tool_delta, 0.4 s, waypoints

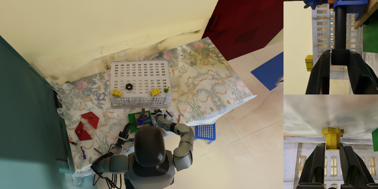R 115 1138 417, -9 68 73, -99 -2 -10, 16. L -83 1080 293, 38 -7 92, -2 100 9, 20. Camera 1163, 0 90 43, 100 0 0

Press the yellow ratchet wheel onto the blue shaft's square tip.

R485498481498502503484 L502501500500501499480
